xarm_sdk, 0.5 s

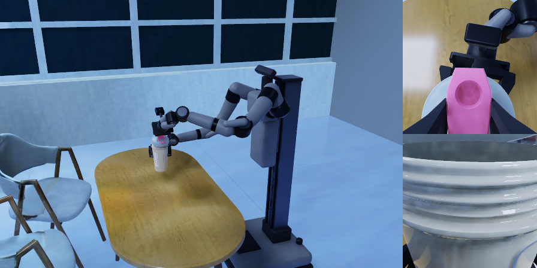R 619 -39 144, 18 98 0, 98 -18 -1, 76. L 618 -29 270, 3 -76 -65, -100 -3 -1, 33. Base. Camera 942 1688 900, -29 -89 -34, -95 31 0
right.set_servo_cartesian([619.4, -38.8, 143.6, -90.6, -89.4, -9.8])
right.set_gripper_position(715)
left.set_servo_cartesian([618.2, -29.0, 269.9, -179.5, -49.6, -88.5])
left.set_gripper_position(311)
base.move(0.0, 0.0, 0.0)

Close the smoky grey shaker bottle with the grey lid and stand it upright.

right.set_servo_cartesian([619.3, -42.1, 141.8, -117.6, -89.3, 17.0])
right.set_gripper_position(324)
left.set_servo_cartesian([620.0, -41.9, 259.1, -180.0, -47.4, -87.7])
left.set_gripper_position(0)
